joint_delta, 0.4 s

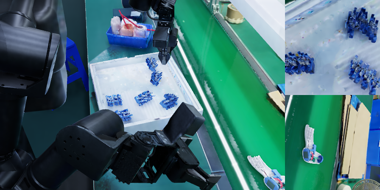R joints 21 -8 -24 -153 13 71 50, 367 -325 206, 81 22 -54, 27 -96 1, 107. L joints -83 52 -104 -126 1 54 -69, 382 176 137, 0 -1 -100, -93 37 0, 0. Camera 161 -708 780, 11 73 -67, 99 -16 -1

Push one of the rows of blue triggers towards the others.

L514486496528496482513500
